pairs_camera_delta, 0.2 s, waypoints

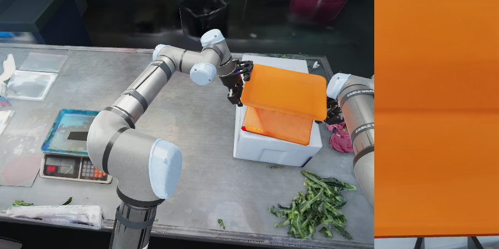R 522 -34 897, -40 40 82, 31 -79 53, 53. L 230 -104 957, 48 61 63, -31 79 -53, 52. Camera 956, -3 -56 -83

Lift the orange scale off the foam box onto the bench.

R: position x=-6 y=+2 z=+4 rotation rx=+0.2 ry=-0.4 rz=-0.1 grip=+1 | L: position x=+6 y=+6 z=+3 rotation rx=-0.1 ry=+0.1 rz=-0.3 grip=+1
